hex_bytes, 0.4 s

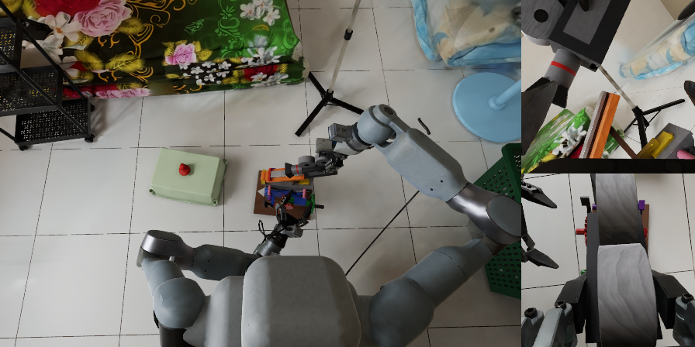R 198 1077 397, -34 94 -3, 3 4 100, 48. L 149 1167 314, 51 -23 83, 73 63 -27, 101. Camera 1515, 0 95 32, 100 0 0

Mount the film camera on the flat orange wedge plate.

87980396B7917188A4A8F7ED7F77EF8037F27FE013
